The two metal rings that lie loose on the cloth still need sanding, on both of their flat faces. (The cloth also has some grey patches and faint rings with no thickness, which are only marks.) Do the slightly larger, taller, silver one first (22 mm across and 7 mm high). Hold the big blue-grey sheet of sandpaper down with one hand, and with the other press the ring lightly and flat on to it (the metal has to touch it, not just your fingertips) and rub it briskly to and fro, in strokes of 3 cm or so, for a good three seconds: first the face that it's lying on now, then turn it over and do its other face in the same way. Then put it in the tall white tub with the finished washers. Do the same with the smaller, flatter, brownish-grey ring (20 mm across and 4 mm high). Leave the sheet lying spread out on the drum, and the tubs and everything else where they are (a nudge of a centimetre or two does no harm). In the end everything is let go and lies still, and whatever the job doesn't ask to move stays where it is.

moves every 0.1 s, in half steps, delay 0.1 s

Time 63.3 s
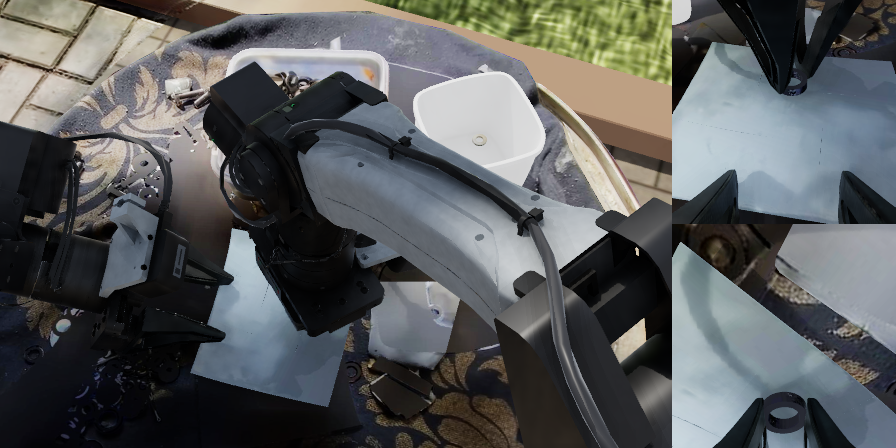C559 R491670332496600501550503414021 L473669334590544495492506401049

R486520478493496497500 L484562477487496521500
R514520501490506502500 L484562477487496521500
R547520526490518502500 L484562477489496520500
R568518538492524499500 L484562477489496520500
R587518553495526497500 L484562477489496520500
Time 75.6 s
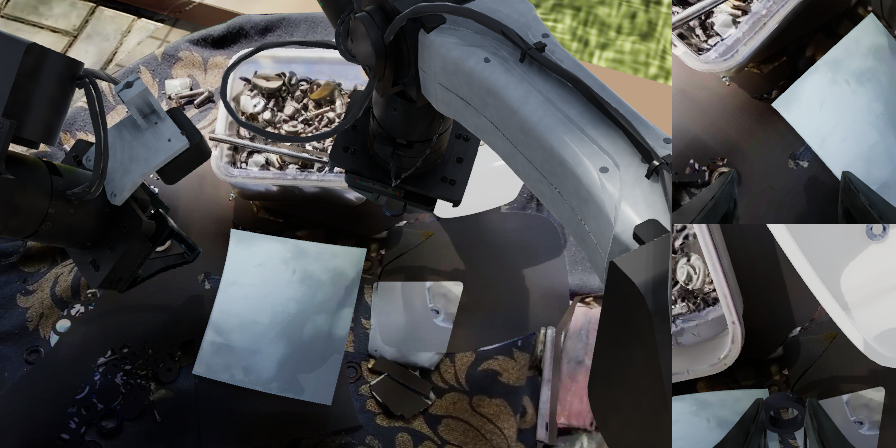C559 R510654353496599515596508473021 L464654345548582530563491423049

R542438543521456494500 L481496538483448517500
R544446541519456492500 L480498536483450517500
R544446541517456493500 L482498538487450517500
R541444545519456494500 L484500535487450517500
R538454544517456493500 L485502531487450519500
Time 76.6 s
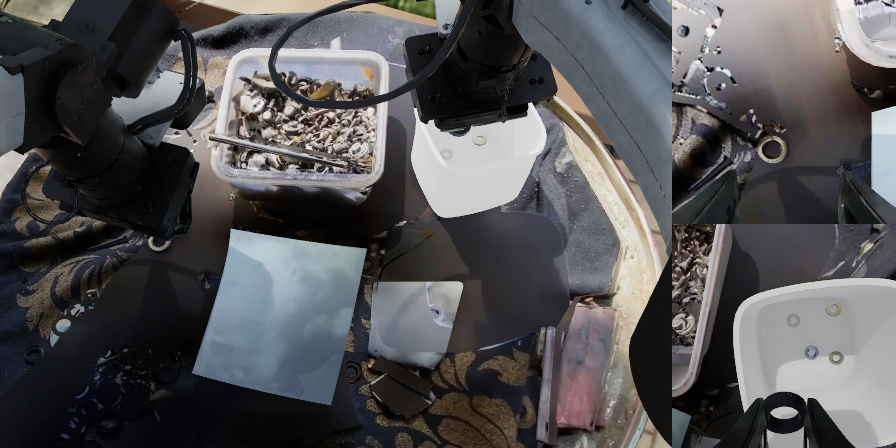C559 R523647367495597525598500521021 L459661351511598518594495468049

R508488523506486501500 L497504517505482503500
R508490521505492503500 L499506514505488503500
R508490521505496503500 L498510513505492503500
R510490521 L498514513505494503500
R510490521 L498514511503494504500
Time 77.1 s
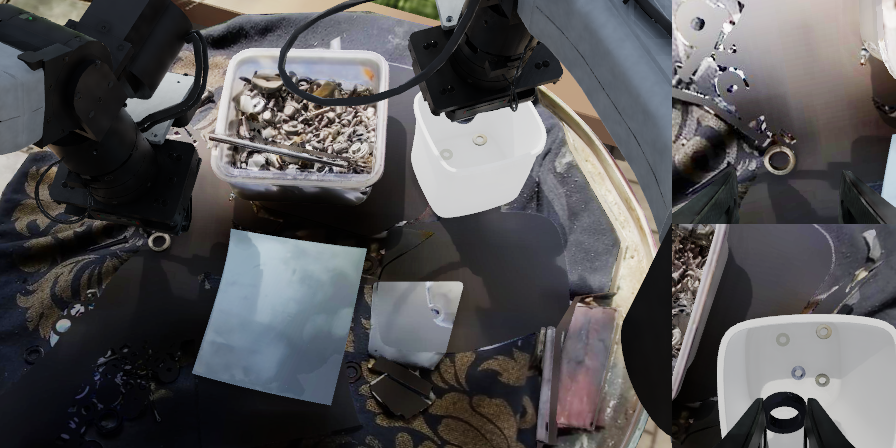C559 R524649371494596527596498529021 L458663353508598519597497476049

R509488517 L497512505501494504500
R510486512 L497510505503494504500
R509484506 L497502505503496504500
R507482507 L497500505
R507482505 L496500503
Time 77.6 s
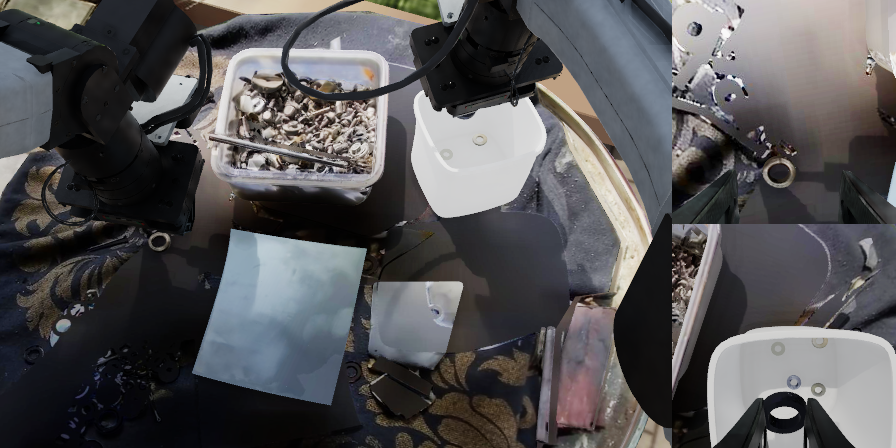C559 R524649372495596527596497529021 L458665353508598518597497477049

R507482505 L496500503
R507482505 L496500503
R507482505 L496500503
R507482505
R507482505
R507482505
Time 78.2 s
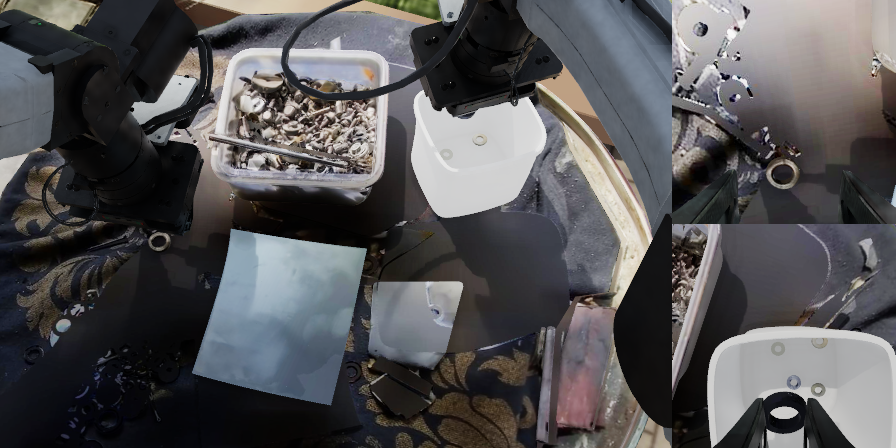C559 R524649372495596527596497529021 L458665354506598519597498478049

R507482505
R505484505
R503486504
R500490502
R500492500
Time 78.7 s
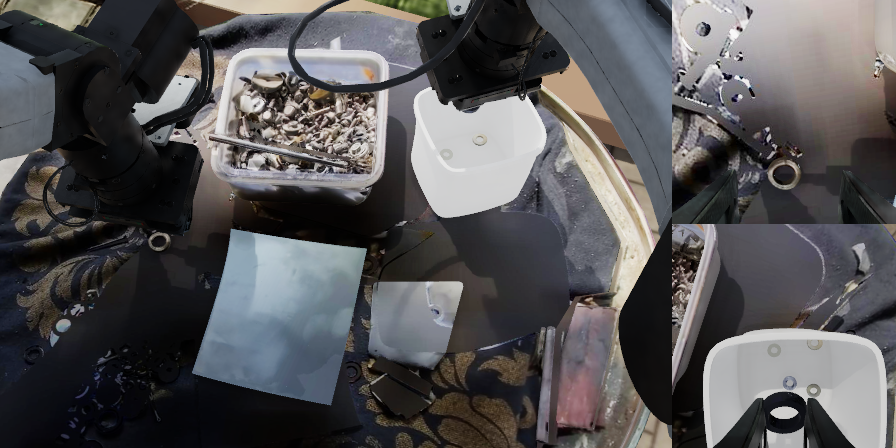C559 R525648373493596527596499529021 L458665354506598519598499478049

R500492500
R500492500
R500492500
R500492500
R500492502
R500492502
R500494502
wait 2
R503512506500498500500
R506526513
R506548509494498499500
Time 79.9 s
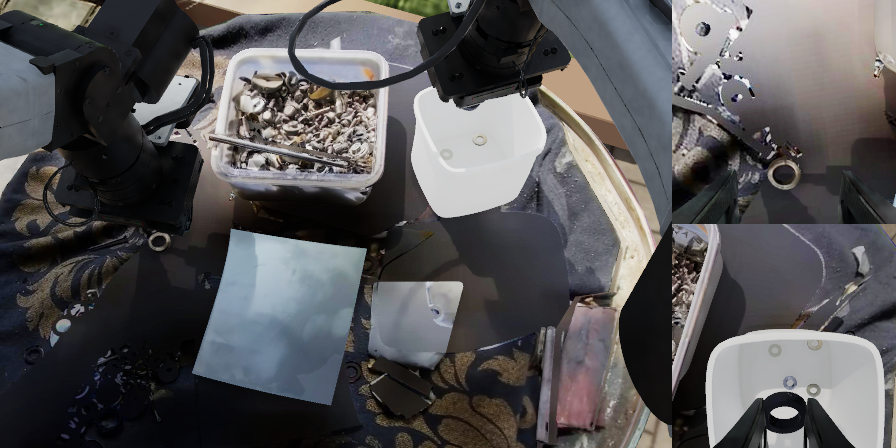C559 R525648374493596528596499529021 L458665354506598519598499478049

R505566503489500496500
R502572498485500497500
R499562496487500496500
R500542498491500498500
R500530498
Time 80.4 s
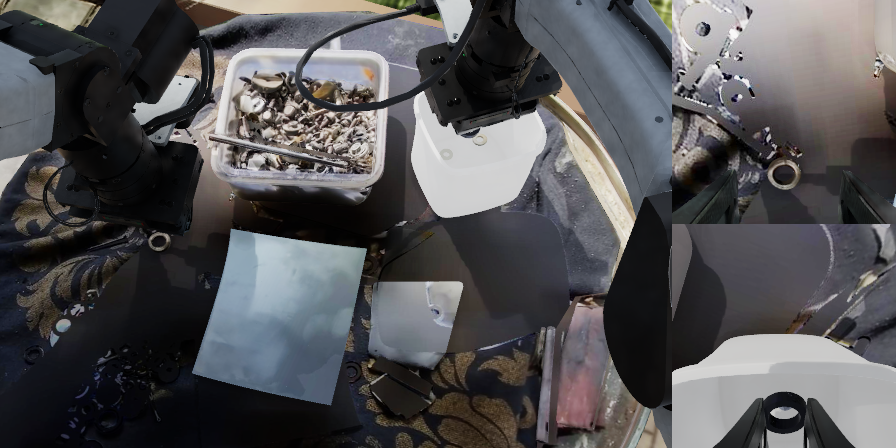C559 R526660373495598520596499529021 L458665354506598519598499478049

R500524498496500499500
R500526498
R499532496494500499500
R499526496
R499526496
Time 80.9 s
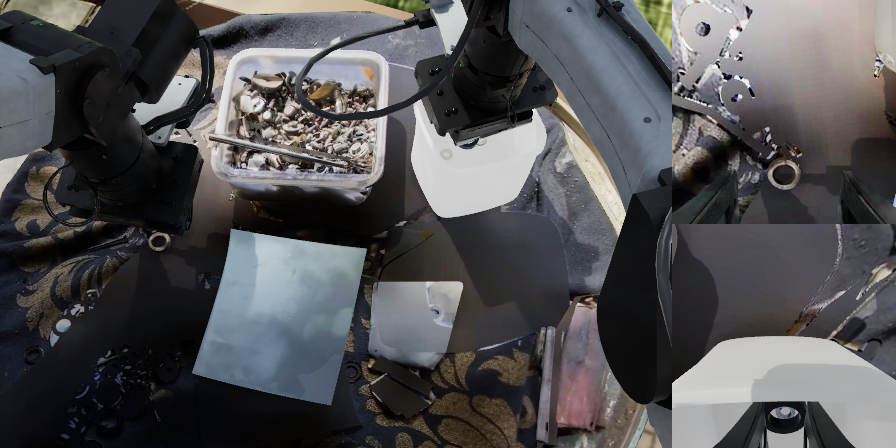C559 R526663373495598518596499529021 L458665354506598519598499478049

R499524496496500499500
R501528496493500497500
R501530494493500497500
R499522496
R499510496
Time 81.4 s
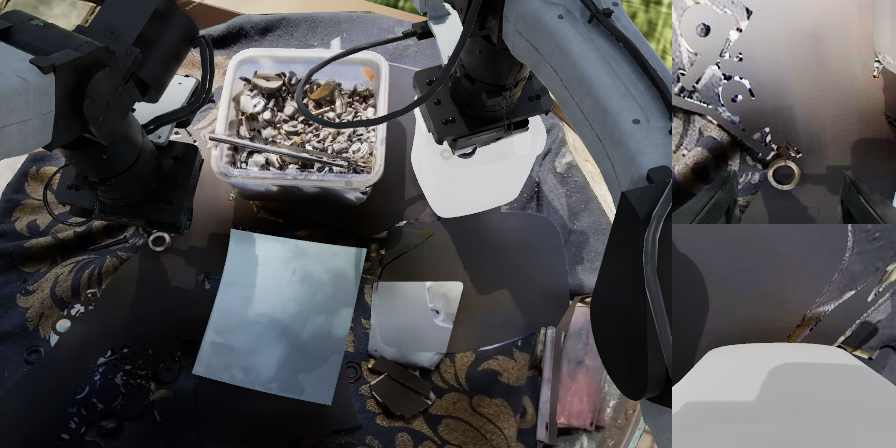C559 R526666373496599516596499530021 L458665354506598519598499478049

R501508496
R501508494
R501506496
R501508494
R501508496
R501508494
R501508496
R501508494
R501508496
R501508496
R501508496
R501508494
R501506494
R501508494
R501508494
R501508494
R501506494
R501508494
R501508494
R501508494
R501506494
R501508494
R499504496
R499504496
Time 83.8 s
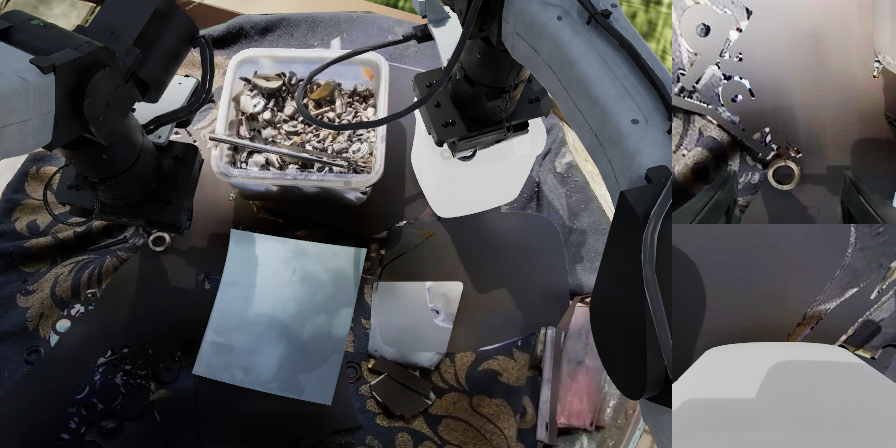C559 R526667373496599516596499530021 L458665354506598519598499478049

R500504498498500498514
R500504498498500498509
hold
hold
R499498504
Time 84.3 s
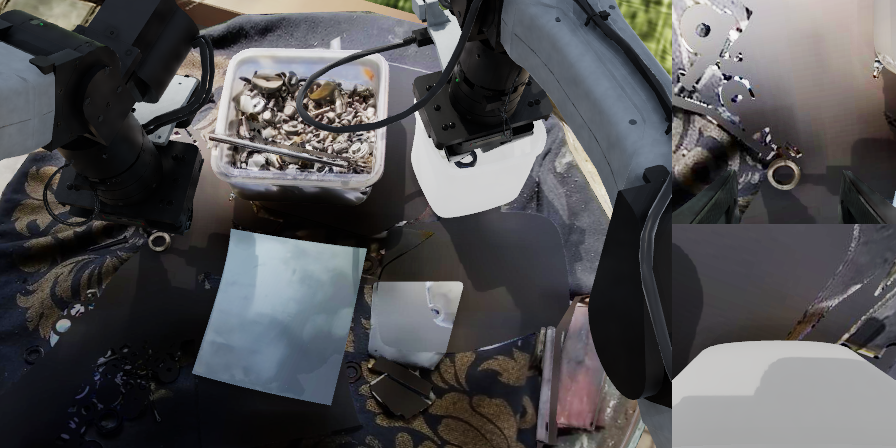C559 R526667373496599515596499530030 L458665354506598519598499478049

R498498502
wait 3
R498470502507500503500
R497440507513500504500
R496406509519500505500
R496370511528500507500
R496344511534500508500
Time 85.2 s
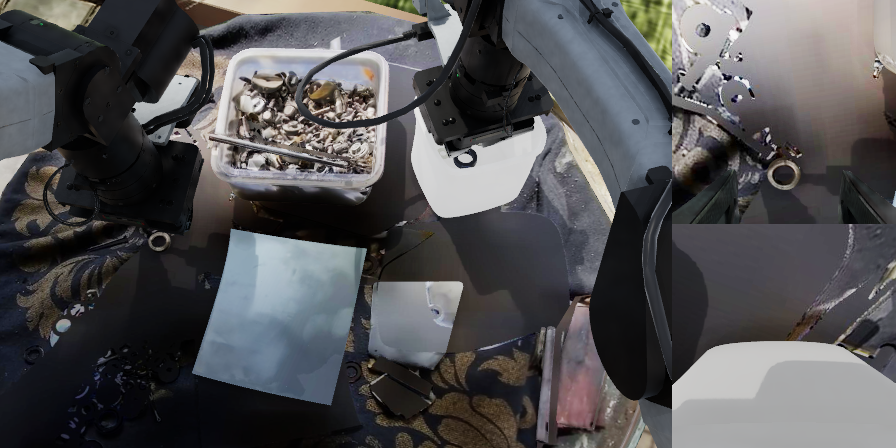C559 R526662374495598519596499530030 L458665354506598519598499478049

R497338507534500510500
R484374479526494509500
R469416451520488509500
R470448448511488506500
R461462442514478510500
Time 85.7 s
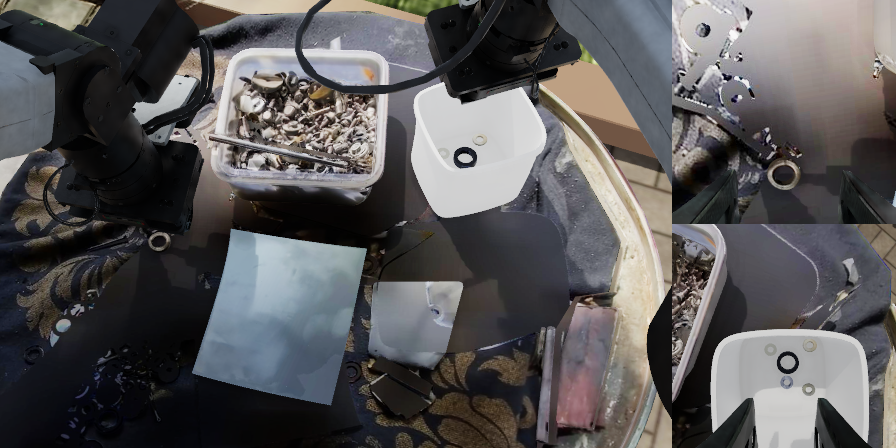C559 R525643370490594533595499532030 L458665354506598519598499478049

R457472443521468516500
R456476429522460518500
R451472423522456520500
R447474422524452520500
R445480421524450520500
